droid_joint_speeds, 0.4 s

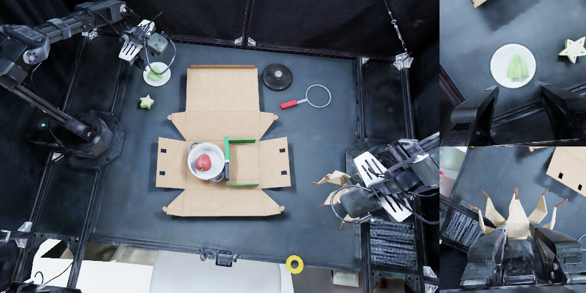R joints 37 -34 31 -1 84 2, -123 -297 221, -6 12 -99, 82 57 2, 33. L joints 68 -3 31 -12 59 93, 275 317 85, -5 -18 -98, -94 35 -1, 57. Camera -243 30 897, 29 2 -96, 10 -99 1

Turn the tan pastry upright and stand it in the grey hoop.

[-0.24, -0.16, -0.02, -0.16, -0.07, 0.43, 1.00, 0.00, 0.00, 0.00, 0.00, 0.00, 0.00, 0.11]
